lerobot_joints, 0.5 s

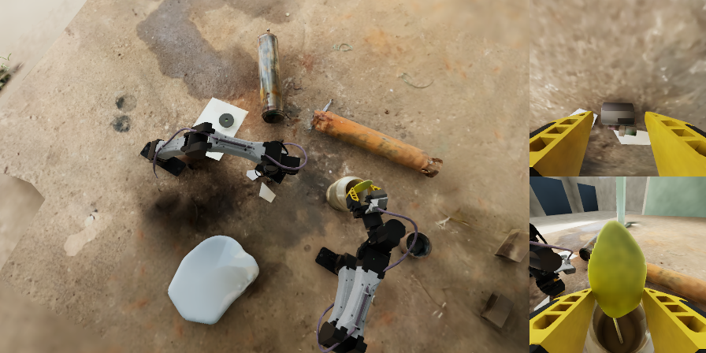R joints 5 32 27 -10 -34 -9, 242 -318 237, 74 63 -22, 65 -76 0, 57. L joints -67 140 122 -73 0 -68, 180 -1 31, 0 2 -100, 0 -100 -2, 63. Camera -76 -133 1139, 20 13 -97, 52 -86 0
{"right_j1.pos": 4.6, "right_j2.pos": 32.3, "right_j3.pos": 26.6, "right_j4.pos": -10.2, "right_j5.pos": -34.4, "right_j6.pos": -9.2, "right_grip.pos": 60, "left_j1.pos": -67.4, "left_j2.pos": 139.9, "left_j3.pos": 121.9, "left_j4.pos": -73.2, "left_j5.pos": 0.2, "left_j6.pos": -67.5, "left_grip.pos": 67}

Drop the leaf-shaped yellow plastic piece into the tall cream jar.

{"right_j1.pos": 3.9, "right_j2.pos": 31.4, "right_j3.pos": 23.3, "right_j4.pos": -8.1, "right_j5.pos": -35.8, "right_j6.pos": -9.6, "right_grip.pos": 17, "left_j1.pos": -67.5, "left_j2.pos": 140.0, "left_j3.pos": 118.9, "left_j4.pos": -70.3, "left_j5.pos": 0.5, "left_j6.pos": -67.8, "left_grip.pos": 66}
